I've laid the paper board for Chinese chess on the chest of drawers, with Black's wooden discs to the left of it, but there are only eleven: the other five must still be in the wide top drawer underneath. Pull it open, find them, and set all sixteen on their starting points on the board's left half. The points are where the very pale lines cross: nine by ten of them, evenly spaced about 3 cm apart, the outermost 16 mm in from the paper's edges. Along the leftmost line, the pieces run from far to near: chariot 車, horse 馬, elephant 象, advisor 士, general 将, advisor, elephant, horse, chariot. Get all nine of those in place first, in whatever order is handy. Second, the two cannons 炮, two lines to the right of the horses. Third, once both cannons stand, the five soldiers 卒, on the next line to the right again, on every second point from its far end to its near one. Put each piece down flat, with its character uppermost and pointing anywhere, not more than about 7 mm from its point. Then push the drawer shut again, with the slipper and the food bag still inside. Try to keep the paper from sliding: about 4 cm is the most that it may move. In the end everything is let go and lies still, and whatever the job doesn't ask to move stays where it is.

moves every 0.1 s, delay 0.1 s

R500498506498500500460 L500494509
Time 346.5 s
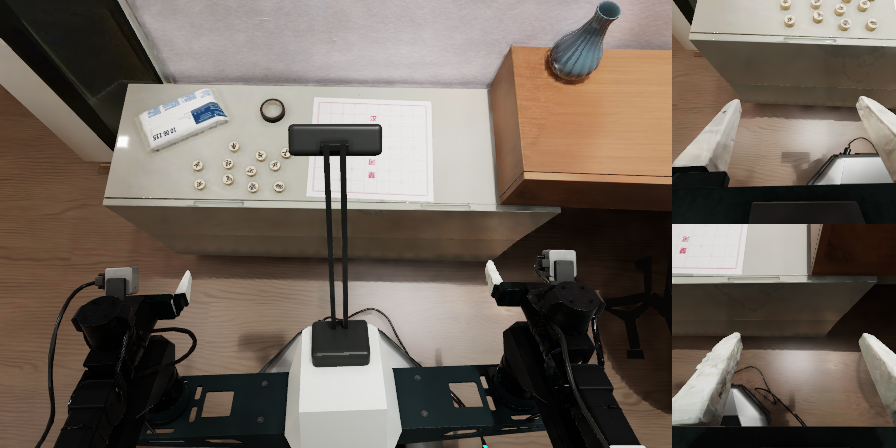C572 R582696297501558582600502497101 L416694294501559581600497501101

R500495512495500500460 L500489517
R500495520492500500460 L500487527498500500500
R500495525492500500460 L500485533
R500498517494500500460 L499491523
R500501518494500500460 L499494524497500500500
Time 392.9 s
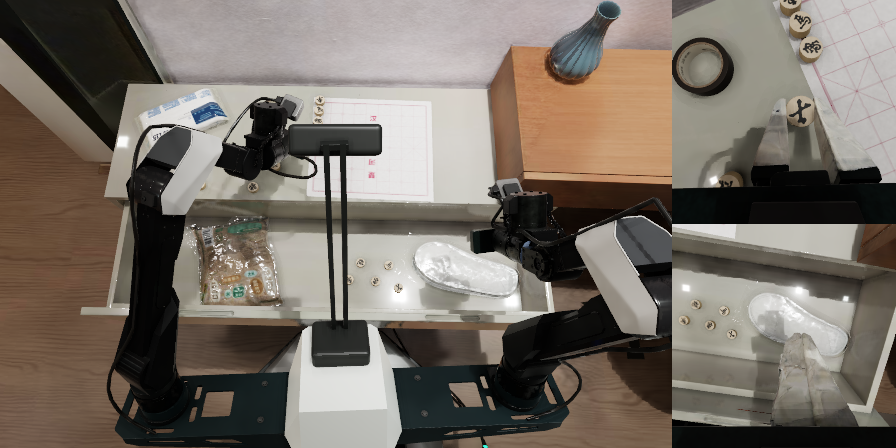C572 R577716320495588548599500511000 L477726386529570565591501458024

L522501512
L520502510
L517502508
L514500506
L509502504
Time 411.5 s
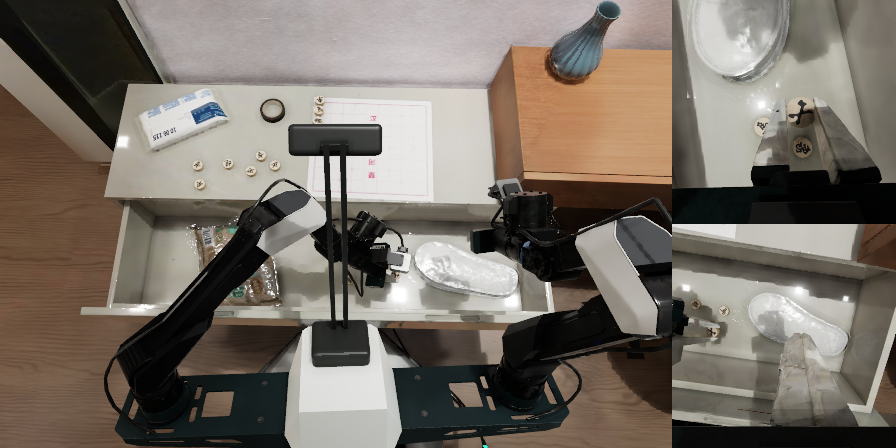C572 R577716320495588548599500511000 L534765308566574488482499402024

L485450523501482499490
L484453523500482499490
L483458523500481499490
L483461525501481499490
L482465526501481499490
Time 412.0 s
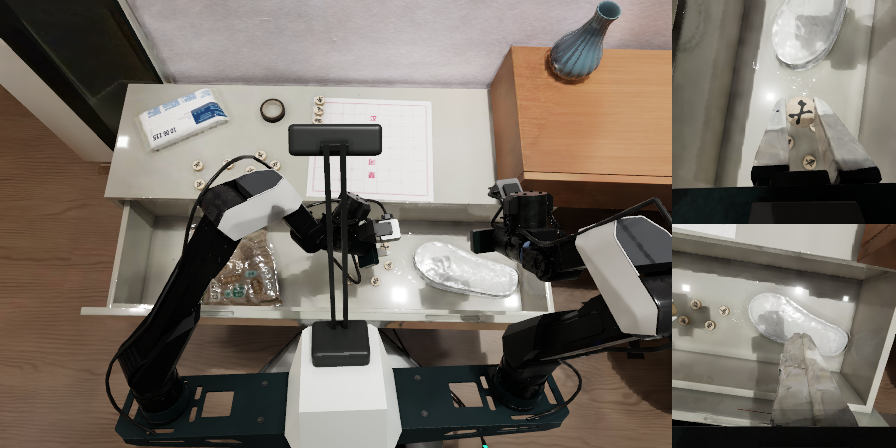C572 R577716320495588548599500511000 L525742322566574513519500402024

L481468527501481499490
L481472528501482499490
L480476528500483499490
L485483520500488500490
L483485522501488500490
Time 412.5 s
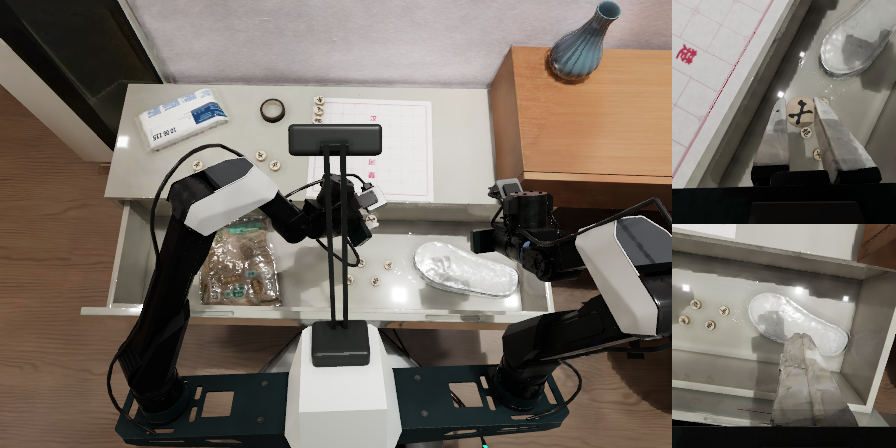C572 R577716320495588548599500511000 L518731333561573530545500411024

L481485525500486500490
L483489522500487500490
L482488525501487500490
L480489527500486500490
L481490527500487500490
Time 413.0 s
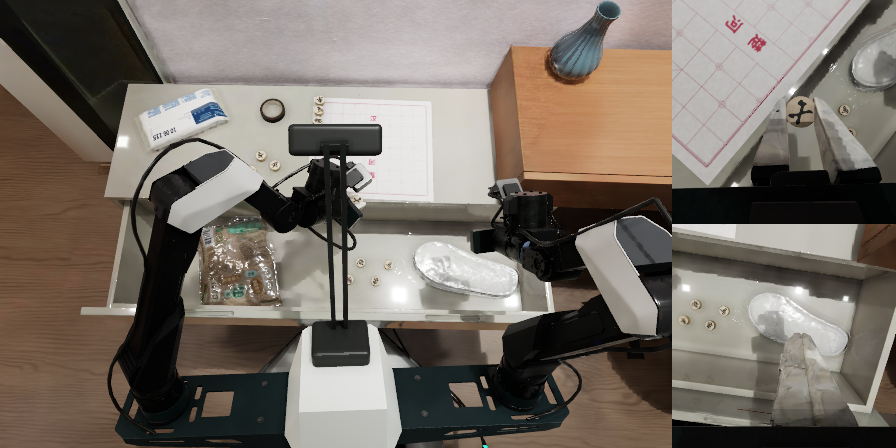C572 R577716320495588548599500511000 L509726343552574542563500422024

L481490529501487499490
L480493530501486499490
L478494531501486500490
L478495532501487500490
L477497532500488500490
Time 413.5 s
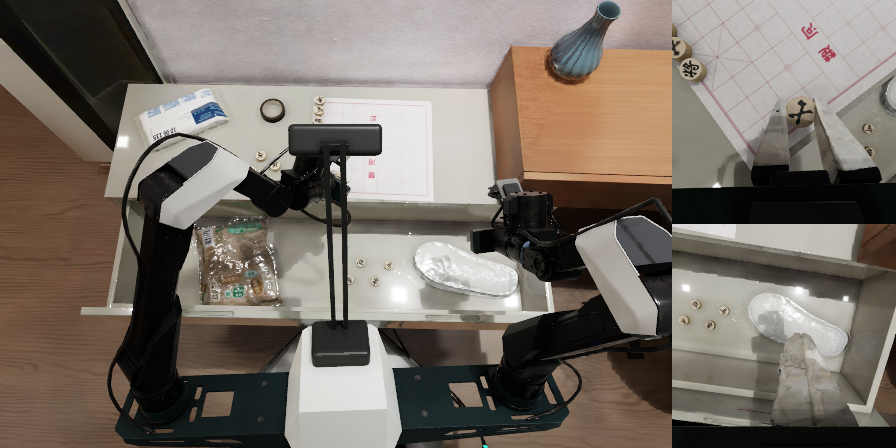C572 R577716320495588548599500511000 L500723357542574553578500438024

L475499534500487500490
L484499523501491500490
L486502520501493500490
L487506518500494500490
L484507520500494500490
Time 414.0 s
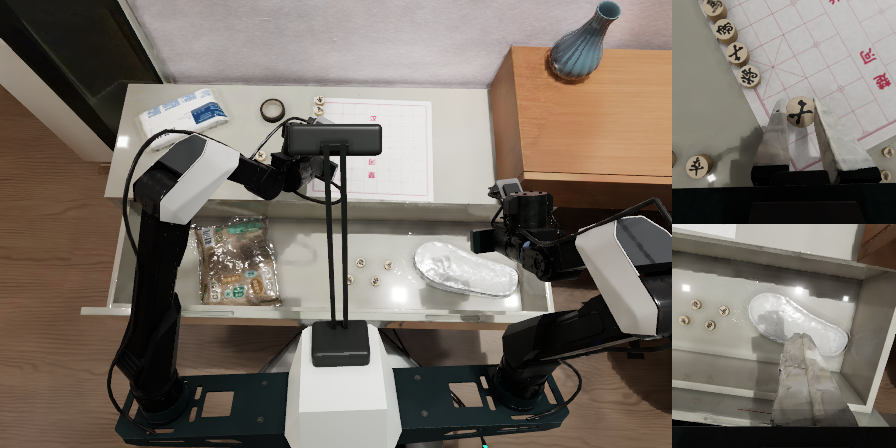C572 R577716320495588548599500511000 L491723369533573559587500451024

L487506517500495500490
L490505514500496500490
L493504511500496500490
L496506506
L498507502
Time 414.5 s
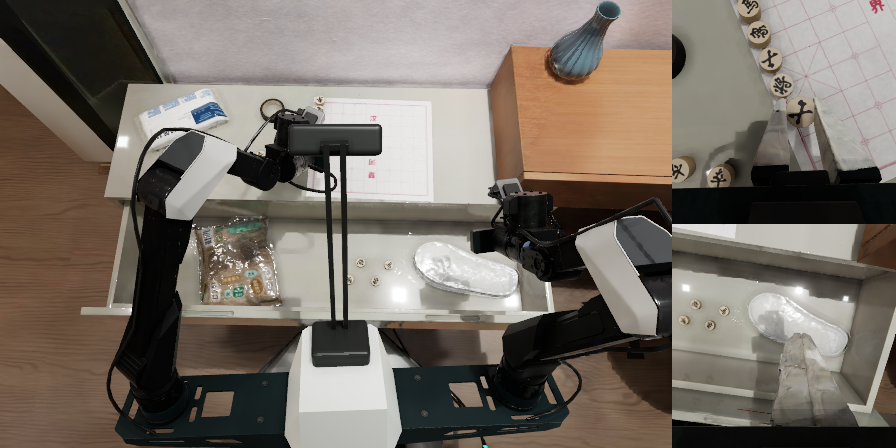C572 R577716320495588548599500511000 L487726376529573562590501457024

L498508501
L498508501
L498508501
L499506501
L499504500
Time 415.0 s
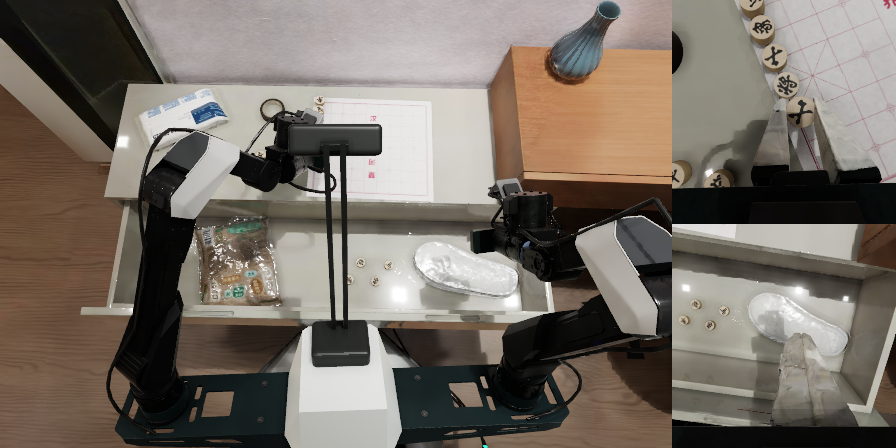C572 R577716320495588548599500511000 L486729377528573562591501458024

hold
hold
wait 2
L500505500
L501511501
L501514501
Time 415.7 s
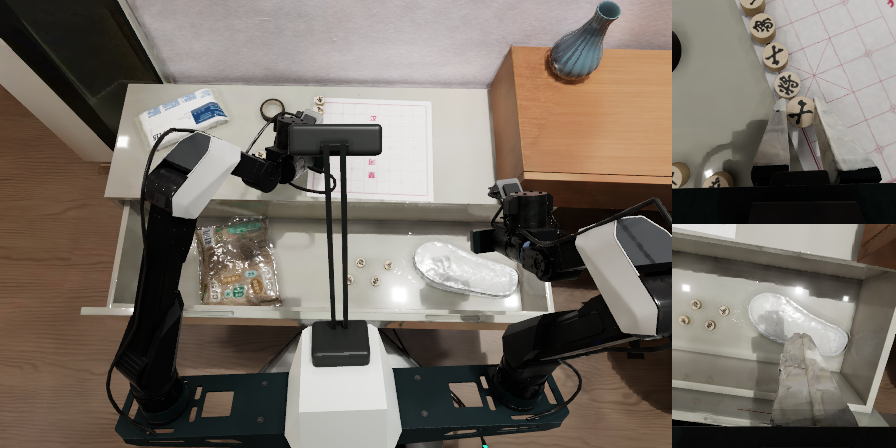C572 R577716320495588548599500511000 L486730377529573562591500458024

L500513500
L500506500500500500514
L500501501500500500510
L500499501500500500507
hold
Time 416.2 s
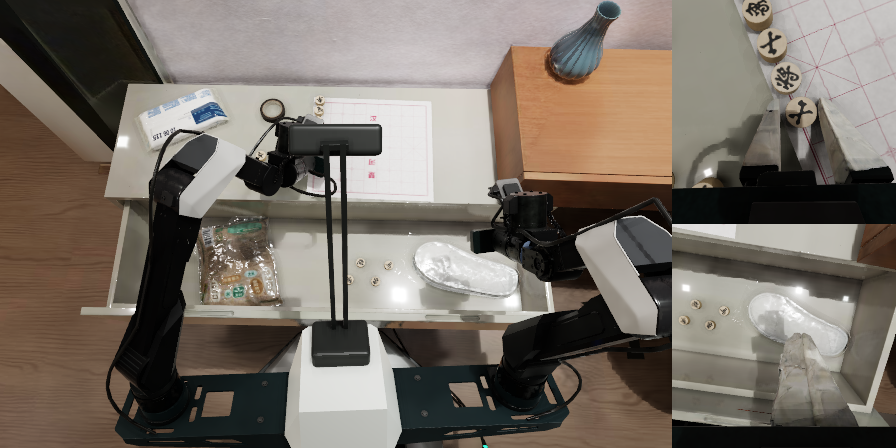C572 R577716320495588548599500511000 L486734377528574562591500458034

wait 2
L500487501
L500474500
L508472489501503499507
L517476477501506498507
L516489475500506500500
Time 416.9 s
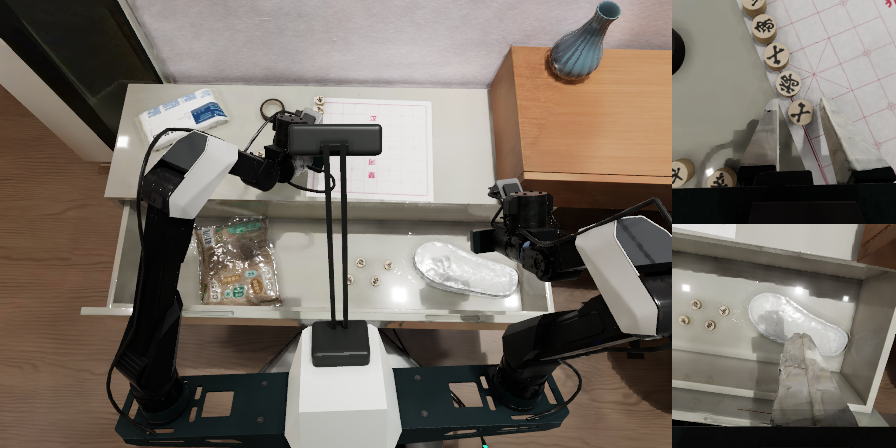C572 R577716320495588548599500511000 L486727376529573562590500457038

L515495471499507501500
L516492468499509500500
L519487464499511500500
L514489476500507499500
L515493475500508499500
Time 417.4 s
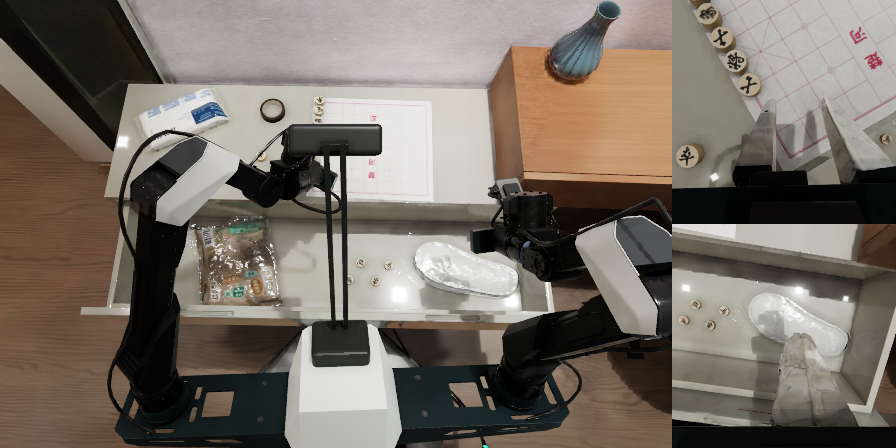C572 R577716320495588548599500511000 L493723362537574556583500445040

L516496469500511500500
L520496461499513500500
L514496473500509500500
L514500474500510500500
L516504470500512500500
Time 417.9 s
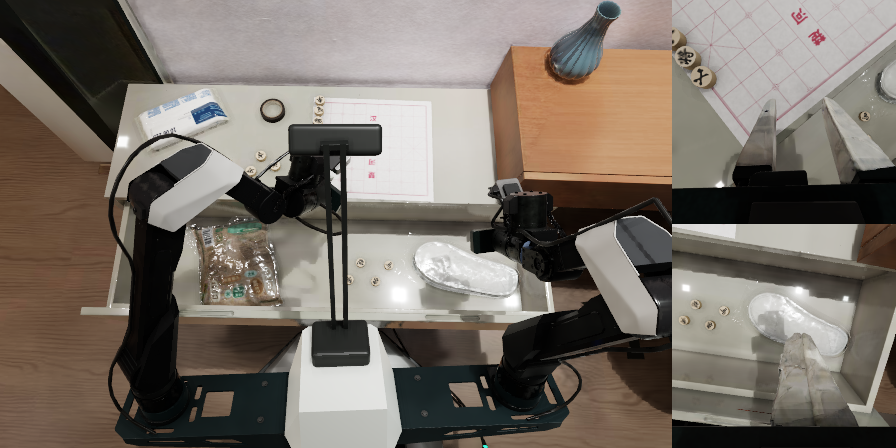C572 R577716320495588548599500511000 L499722350544575550574501433040

L519506464499514500500
L520511464499515500500
L519517464499515501500
L517519467498514501500
L516522469498514501500
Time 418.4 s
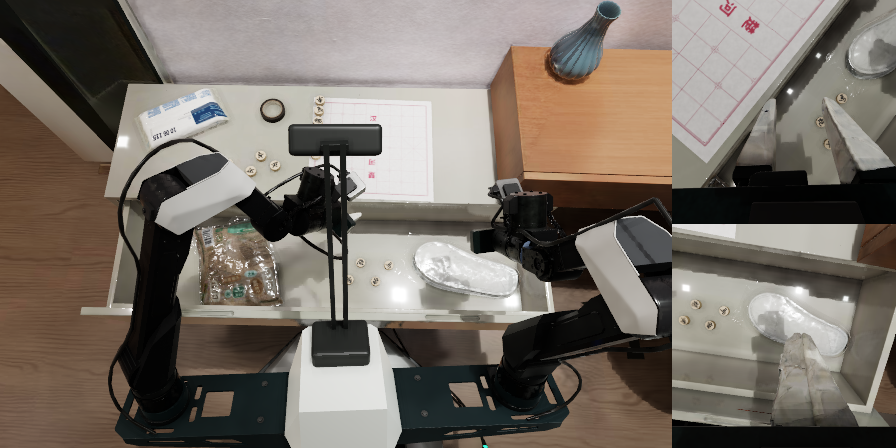C572 R577716320495588548599500511000 L507726336554575538557501418040

L516524472499514501500
L514524473499514501500
L513527474499514501500
L513529476500514500500
L513531477499513501500
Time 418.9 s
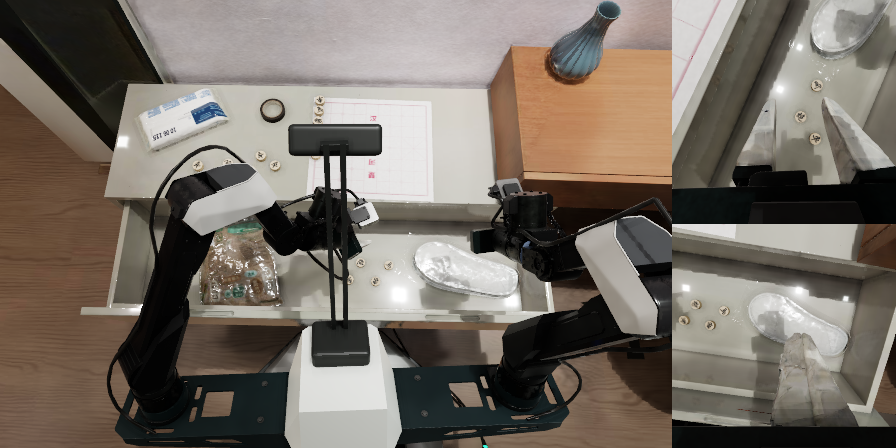C572 R577716320495588548599500511000 L514737324561575524536501407040

L511534479499513502500
L511534483500512501500
L510536484499512501500
L506525489499508501500
L506525491499507501500
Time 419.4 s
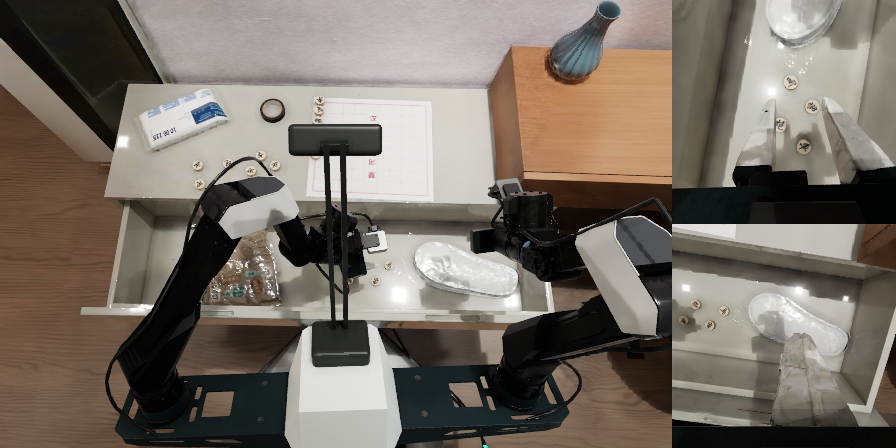C572 R577716320495588548599500511000 L520753314564576509514500401040

L508528491500509500500
L509536488500510501500
L504529489499506502500
L504526491499505501500
L505523494500505500500
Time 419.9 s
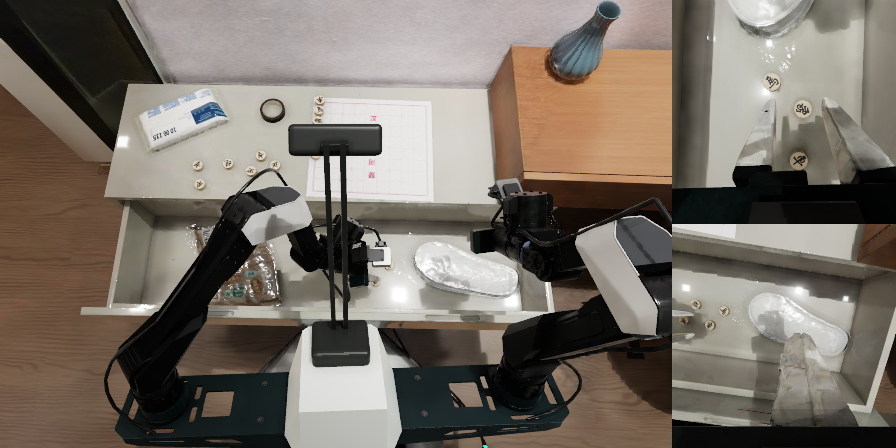C572 R577716320495588548599500511000 L523765309564577500501500400040

L505524495500504500500
L503523492500504501500
L503518494500504501500
L503513496
L502508499
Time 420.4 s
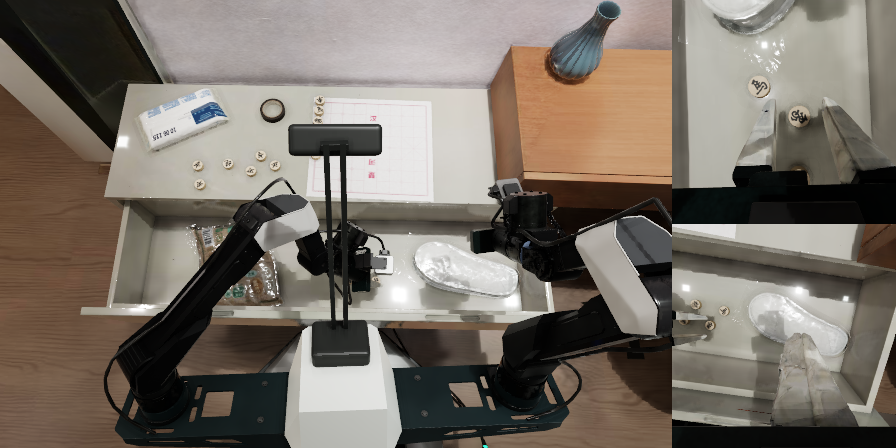C572 R577716320495588548599500511000 L525774307564577497494500400040

L500507499
L499507500
L499509500
L499509500
L499509500
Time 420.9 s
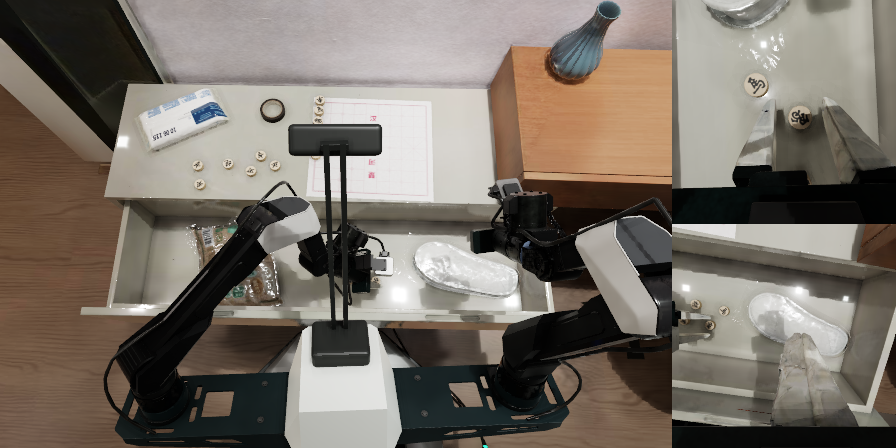C572 R577716320495588548599500511000 L525778307564577496494500400040

L499507500
L499504500
hold
hold
hold
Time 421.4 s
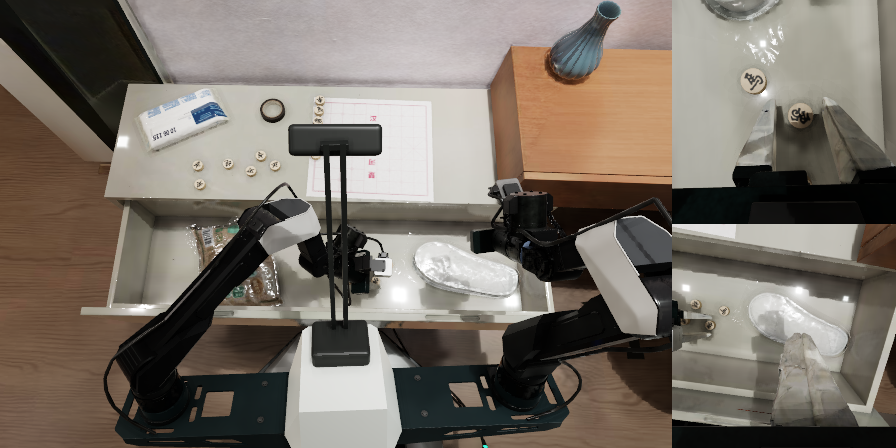C572 R577716320495588548599500511000 L525780307564577496494500400040

L498504498
L496509497
L496514497
L497516497
L499514499
L500511500
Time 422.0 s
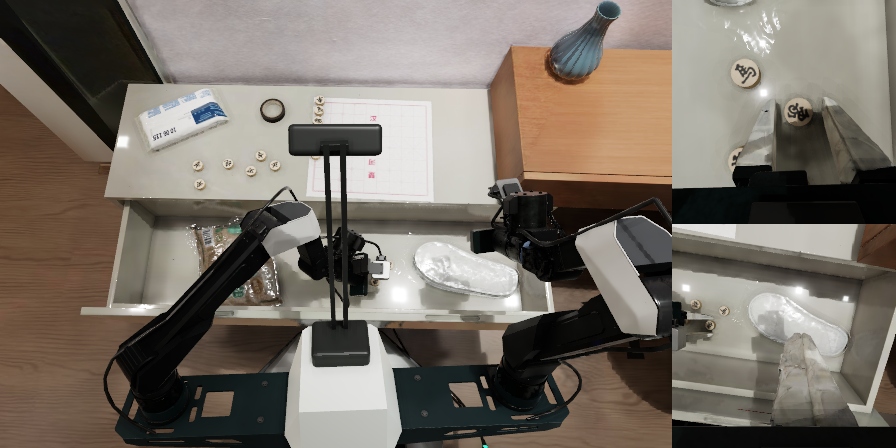C572 R577716320495588548599500511000 L524785306564577496493500400040

L500506500500500500475
L500502500500501500475
L500500500500501500485
L500500501500500500493
L500500500500500500493
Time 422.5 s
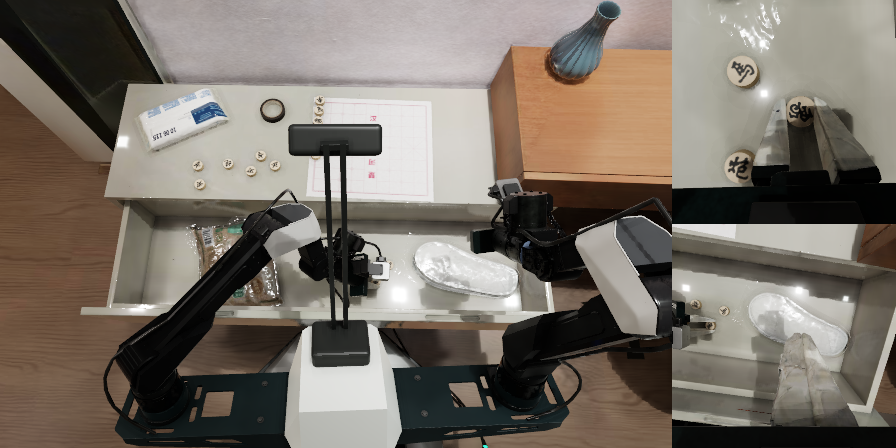C572 R577716320495588548599500511000 L524787307564577496493500400024

L500500500500500500493
L500487500
L500475500
L497463505500496500490
L496457507500493499490
L492450511501489499490
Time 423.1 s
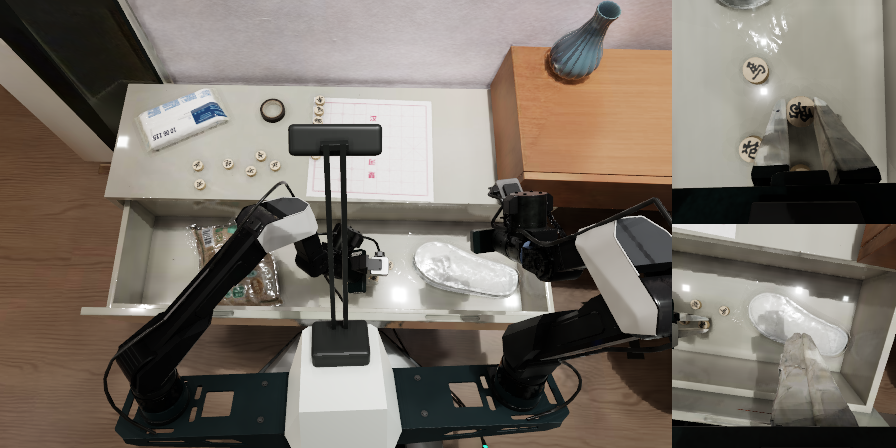C572 R577716320495588548599500511000 L522778308563577498497500400024

L488446513501486500490
L487443516501484499490
L487444518500483498490
L486449519500482499490
L486452520501482499490
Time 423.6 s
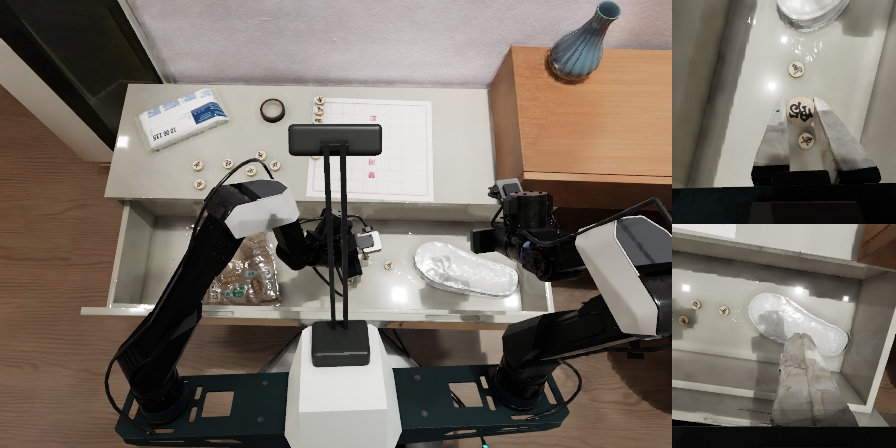C572 R577716320495588548599500511000 L515755317561578515525500403024

L486456521501482499490
L485459523501482499490
L483463526501482499490
L483465528500482499490
L483471528500483500490
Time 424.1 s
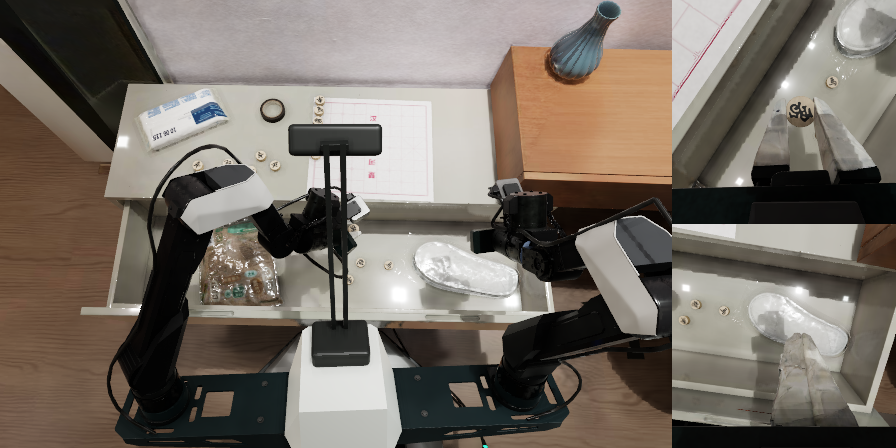C572 R577716320495588548599500511000 L507736330553577536555500417024

L483476529501485500490
L487482525501488499490
L485487527500487499490
L483489530500486500490
L483489532501487500490
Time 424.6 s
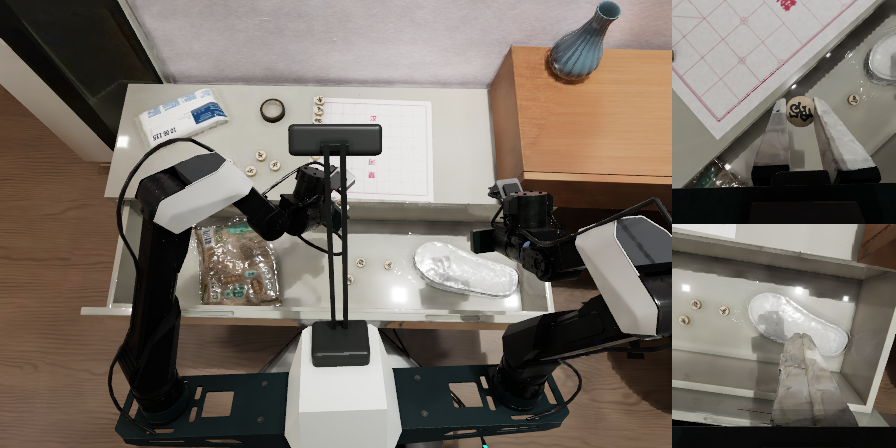C572 R577716320495588548599500511000 L500727342543577547573500432024

L483492533501488500490
L482496534500488500490
L480498536500487500490
L487499523501492500490
L489502520501494500490
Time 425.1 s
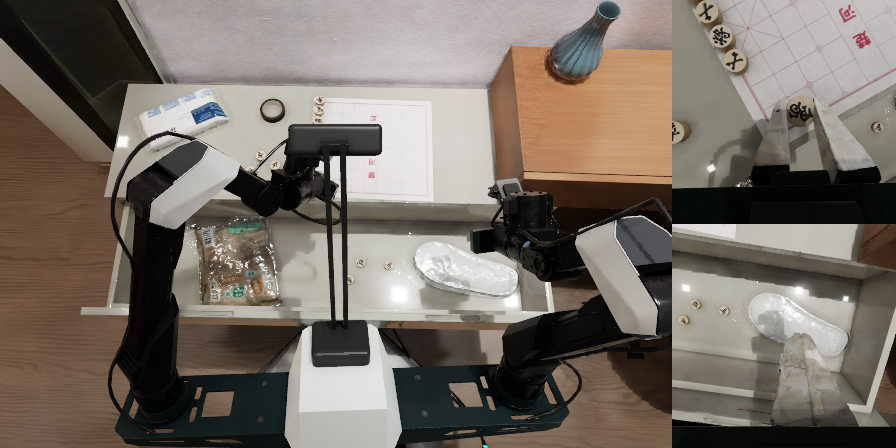C572 R577716320495588548599500511000 L492724357533577555586500448024

L489504520500495500490
L487505522500494500490
L489504518500495500490
L492504514499496500490
L494504511499497500490
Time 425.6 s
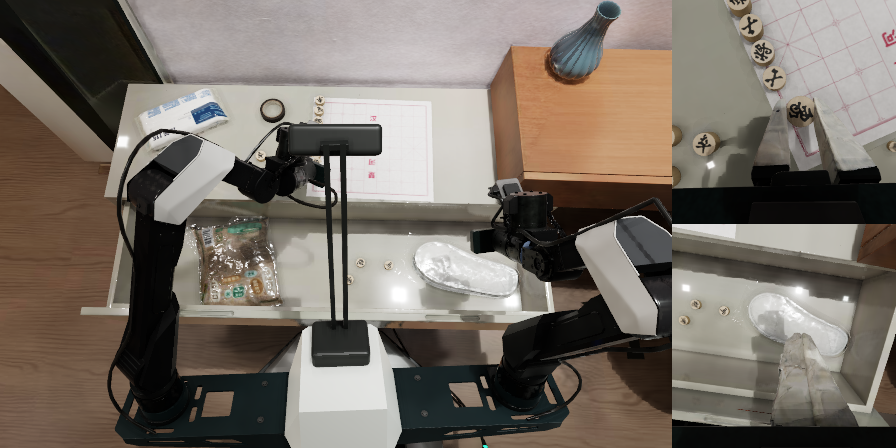C572 R577716320495588548599500511000 L486725367528576558590500456024

L496506506
L498508502
L499510500
L499509500
L499509500
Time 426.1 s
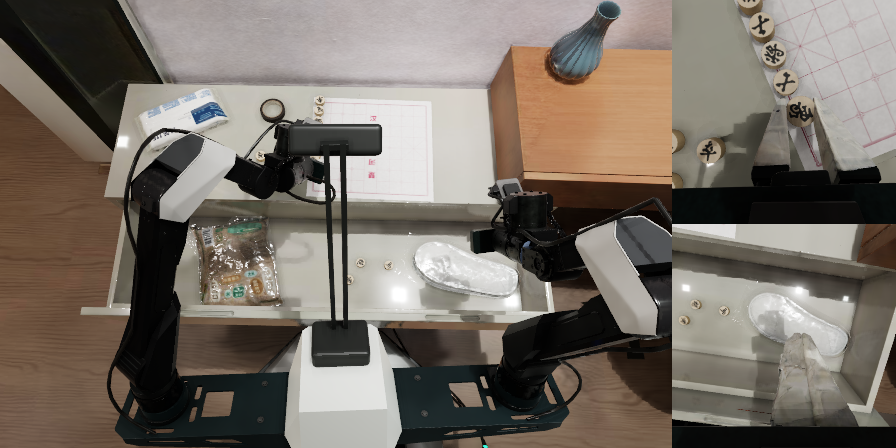C572 R577716320495588548599500511000 L485728369528577558590500457024

L499507500
L500505499
L500503499
L500502498
L500502498
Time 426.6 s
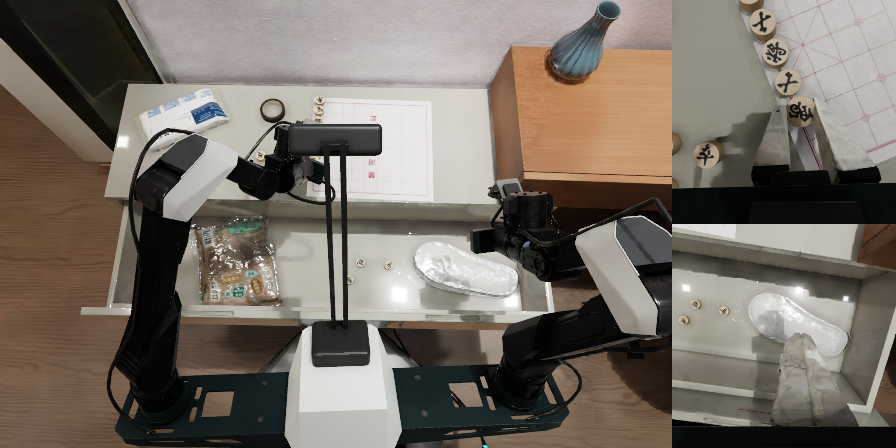C572 R577716320495588548599500511000 L485729369527576558591500458024

L500502498
hold
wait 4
L501505500
L501510500
L501512499
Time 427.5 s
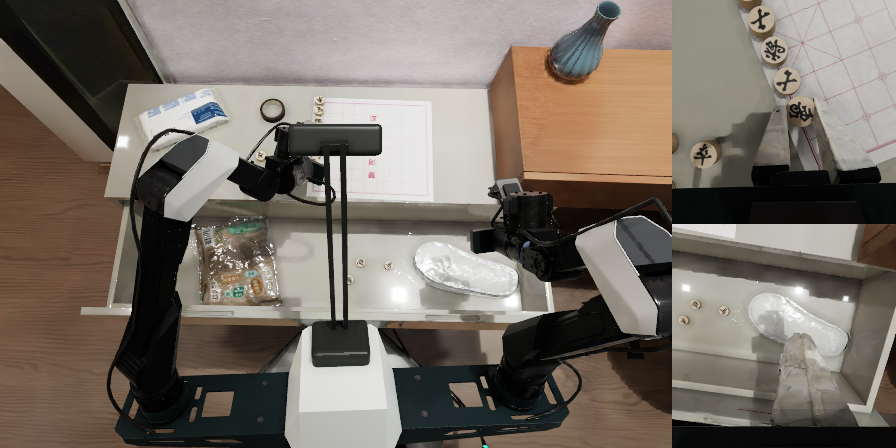C572 R577716320495588548599500511000 L485731369528576558591500458024

L499512499
L499506500500500501514
L499502501500500501511
L499500501500500500507
hold
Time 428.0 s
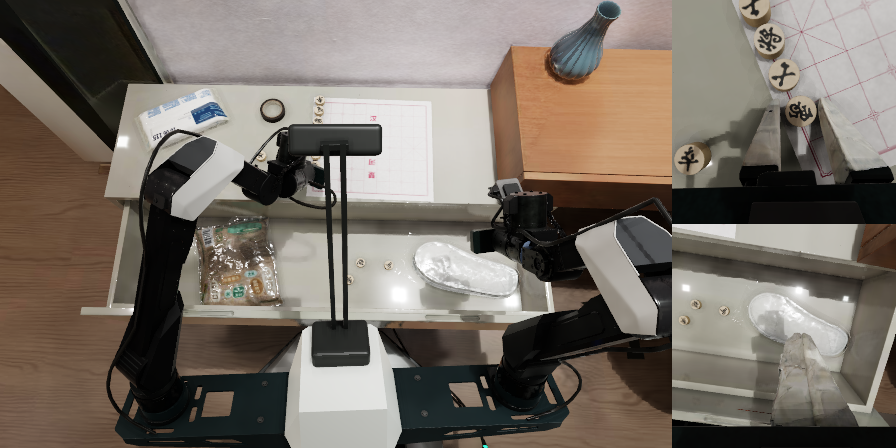C572 R577716320495588548599500511000 L486734369527577558590500457034

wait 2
L500486501
L500474501
L510471491501501499507
L522474481501502498507
L521486480
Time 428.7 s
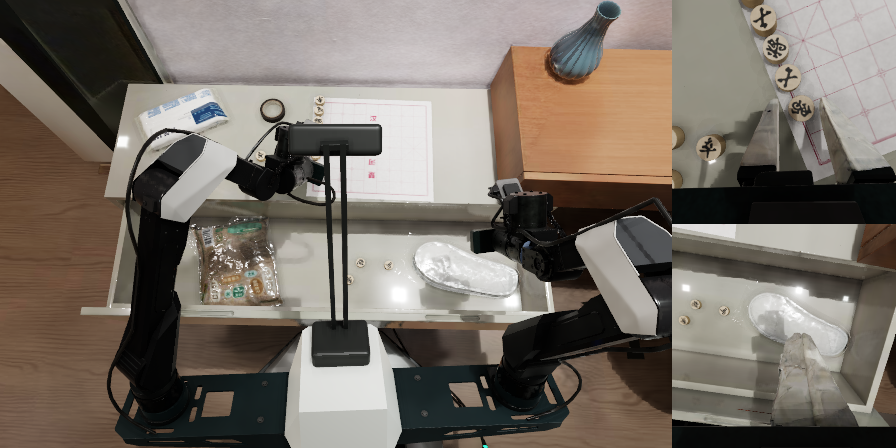C572 R577716320495588548599500511000 L487726367527576559591501458040

L521493475498503500500
L522491472498503501500
L528489467498505500500
L520490477499504499500
L519494477499504500500
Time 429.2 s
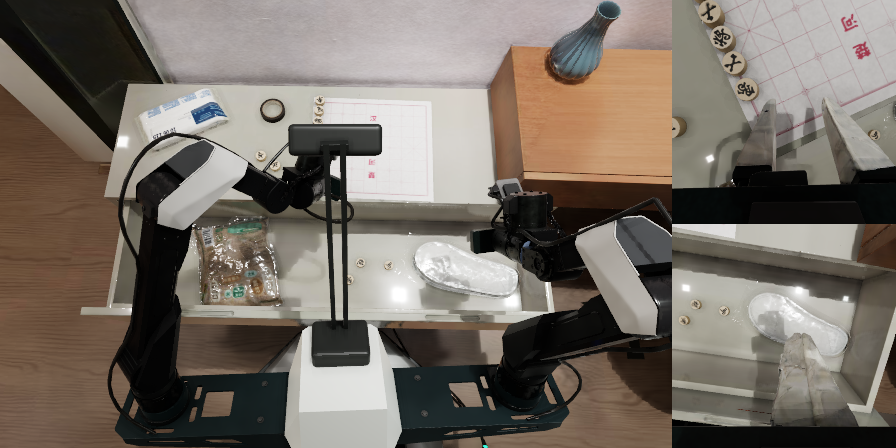C572 R577716320495588548599500511000 L496723356529578555588501453040

L521498473498504501500
L528499466497506500500
L521501474498505500500
L519507476498504501500
L521512475498504501500
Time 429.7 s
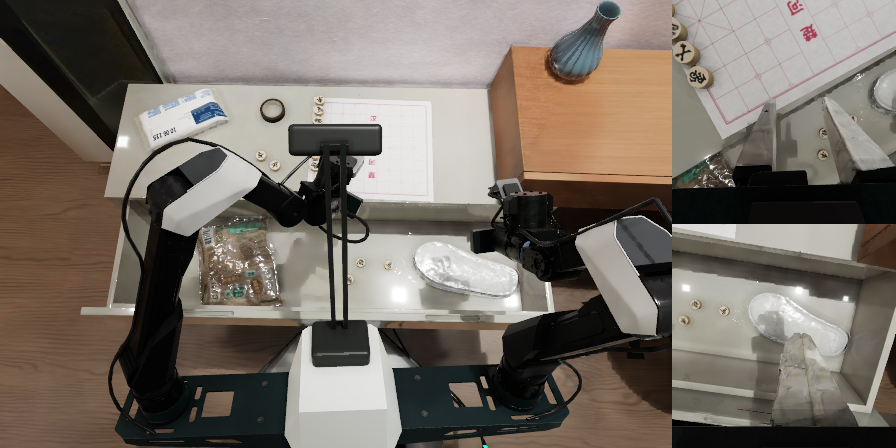C572 R577716320495588548599500511000 L504722345531580552586501448040

L527515469497506501500
L520511478498505500500
L518514482498504500500
L519519483498504500500
L523524478498506501500
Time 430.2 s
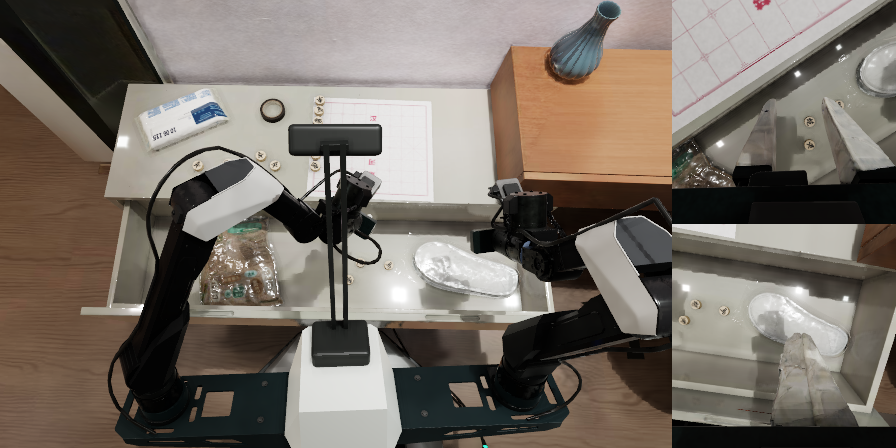C572 R577716320495588548599500511000 L512730335532582547582501443040

L517519482498505501500
L515520485499504501500
L517523487499504500500
L519530484498506500500
L514524486498505501500
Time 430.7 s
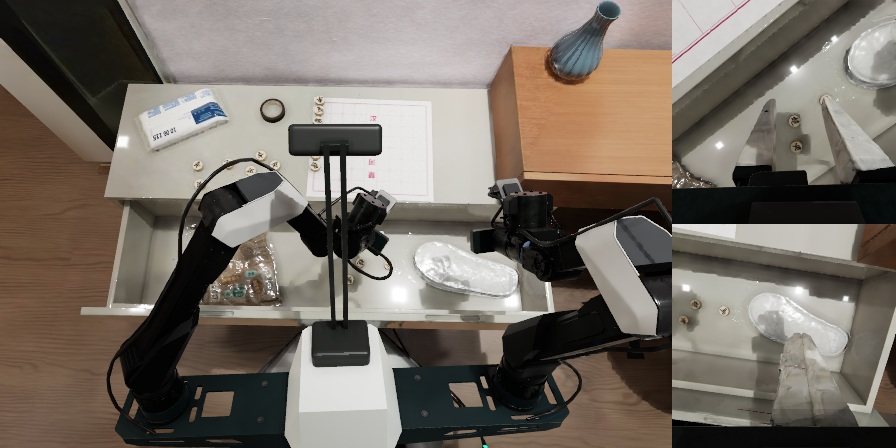C572 R577716320495588548599500511000 L520743327534585541576501436040

L512524489499503501500
L514526491499504501500
L516533489498505501500
L510526490498504501500
L507527493499503501500
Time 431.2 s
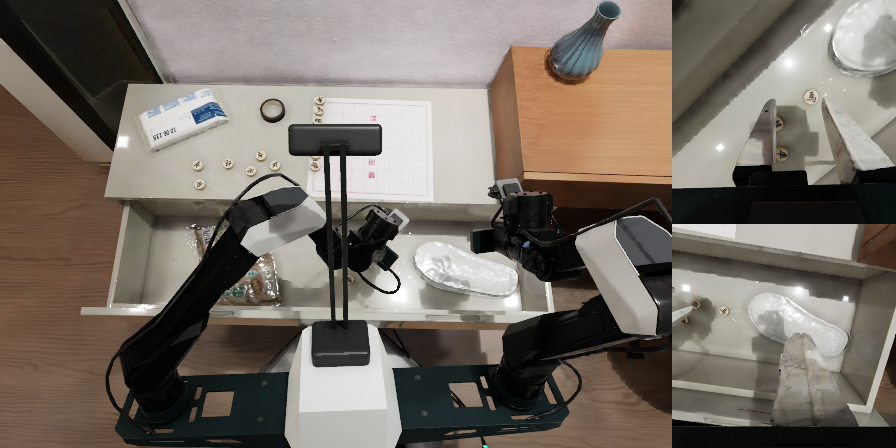C572 R577716320495588548599500511000 L526754322535586537572500431040

L510529495499503501500
L512535495499503501500
L507528493499502502500
L506526494499502501500
L508523496
